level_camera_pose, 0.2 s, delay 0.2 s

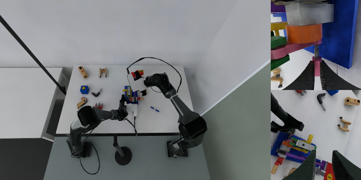R -2 715 444, -59 75 30, -36 -57 74, 26. L -72 949 453, -2 65 76, 2 76 -65, 11. Camera 980, 1 87 50, 100 -1 0
R499679361441575530464443574026 L482737363498565576502576435011

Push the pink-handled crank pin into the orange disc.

L483737364498565576502576435000
